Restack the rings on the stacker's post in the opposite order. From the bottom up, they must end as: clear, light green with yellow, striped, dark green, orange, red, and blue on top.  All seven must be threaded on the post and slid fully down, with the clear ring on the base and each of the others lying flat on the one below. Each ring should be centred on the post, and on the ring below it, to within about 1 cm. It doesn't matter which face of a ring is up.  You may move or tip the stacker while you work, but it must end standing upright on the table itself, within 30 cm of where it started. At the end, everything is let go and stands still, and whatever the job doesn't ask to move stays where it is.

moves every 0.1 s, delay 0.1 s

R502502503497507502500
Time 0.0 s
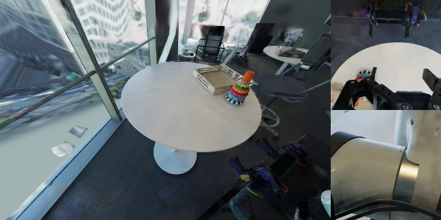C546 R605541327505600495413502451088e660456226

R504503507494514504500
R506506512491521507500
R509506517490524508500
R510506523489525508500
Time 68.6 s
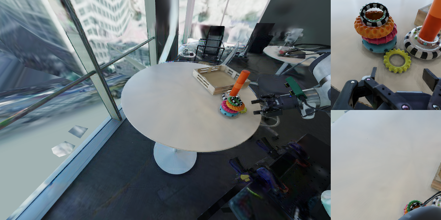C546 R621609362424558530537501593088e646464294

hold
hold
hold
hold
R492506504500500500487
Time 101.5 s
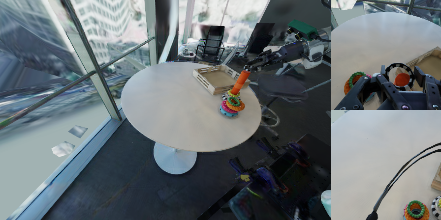C546 R604561385420556521522496597059e647455274

R500501508496498501490
R499501507496498501490
R499501507496498501490
R498499505496498502490
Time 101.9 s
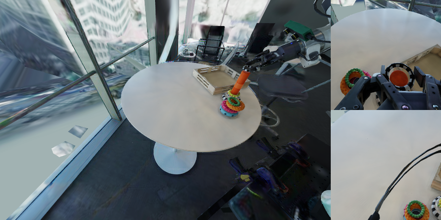C546 R605563388421558519521496598059e646456277

R497498502496499502490
R496496500496499503490
R496495498496499504490
R496494497496499504490
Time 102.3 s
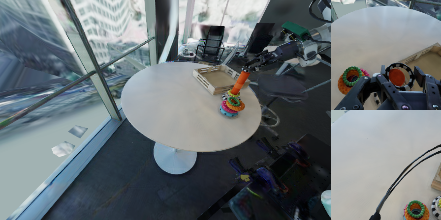C546 R606564390422560518520496598059e646457279

R496494497496499504490
R496494497496499504490
R495494497497500504490
R495494496497500503490
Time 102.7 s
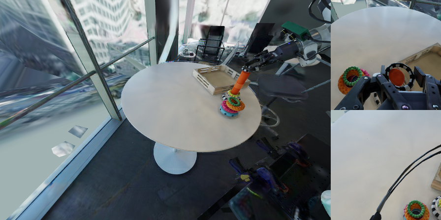C546 R606564390422559518520497598059e646457279

R495494496497500503490
R495495496497500503490
R495494496497500503490
R495494496497500503490
R495494496497500503490
R495494496497500503490
R495494496497500503490
R495495496497499503490
R496495497498499503490
R498497499
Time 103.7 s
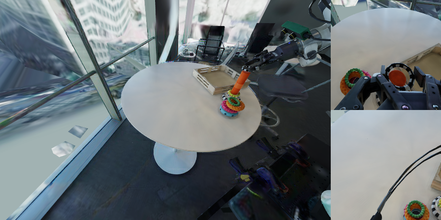C546 R605563389420558517520499598059e646457279

R498498499
R498499500
R498499500
R497504499
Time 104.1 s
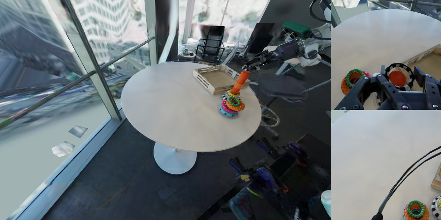C546 R605563389420558516520500598059e646457280

R497508499
R497513499
R497517499
R497520500
R497522501
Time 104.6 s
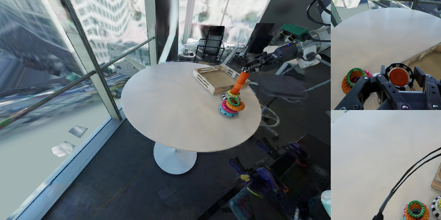C546 R605566388420558515520502598059e646458281

R496530503
R496539505
R496547506
R496552507
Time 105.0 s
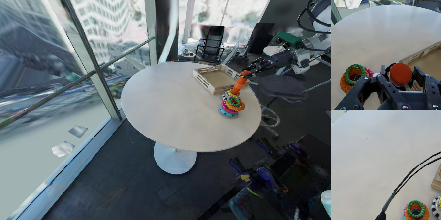C546 R605573387419558514519503598059e645460286

R497541508503501499490
R497538509503501499490
R498534509503501498490
R497532508504501498490
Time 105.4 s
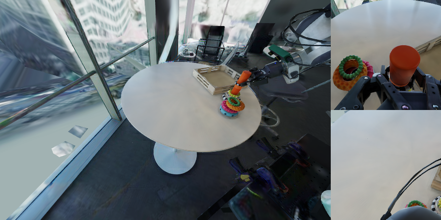C546 R605585387419557513519504598059e644464293

R497528508504501498490
R497525506504501498490
R498522506503501498490
R498520505503501499490
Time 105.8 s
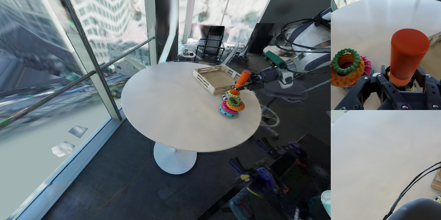C546 R605592388419557513518503598059e643467298

R498518505503501499490
R498517504503501499490
R498516504503501499490
R498516504503501499490
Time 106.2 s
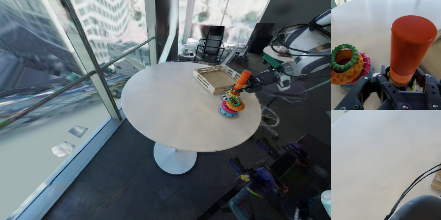C546 R605595387419557513518503598059e643469300

R498514504503502499490
R498511504503502498490
R499508504504501498490
R499506504504501498490
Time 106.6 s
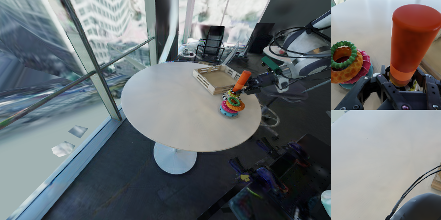C546 R605598387419557513519504598059e643470301

R499506504503501498490
R499506504503501498490
R499506504503501498490
R499506504503501498490
R499506504503501498490
R499506504503501498490
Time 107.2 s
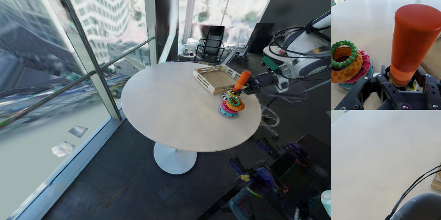C546 R605598387419557513518503598059e643470301

R499505503503501499490
R499504502
R500502501
hold
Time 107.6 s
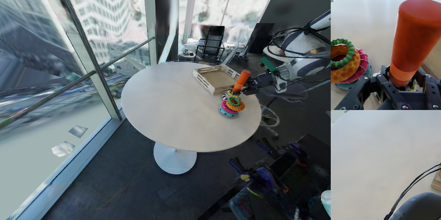C546 R604599388420558515519501598059e642470302

hold
hold
R501500500500501500517
R501500500500501500517
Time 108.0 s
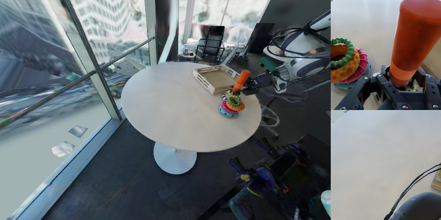C546 R604599388420558515519500598059e642470302

R501500500500501500517
R501500499500500500508
hold
hold
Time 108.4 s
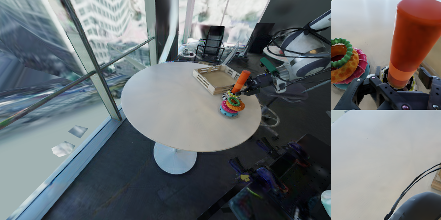C546 R604599389420558516520500598076e643470302

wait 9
R509496496
R517491495
R525487493
R530481491
R531474483500502504500
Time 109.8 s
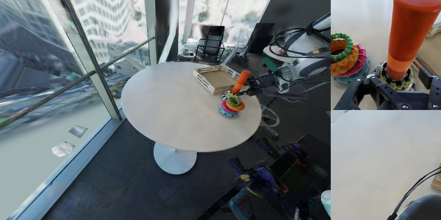C546 R609599389421559516520500598076e644470301

R530468475501504507500
R518468462501506509500
R506469452502507510500
R496472453502507509500
